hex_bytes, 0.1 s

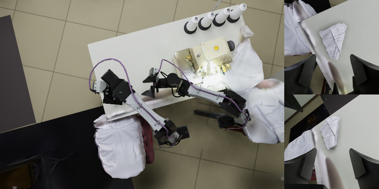R 15 961 88, -98 20 -3, 7 45 89, 82. L -139 906 51, -46 89 -5, 6 9 99, 84. Camera 1072, 0 100 5, 100 0 0

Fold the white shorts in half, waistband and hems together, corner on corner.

8127FB7FC8008008000D3800800800800800800075
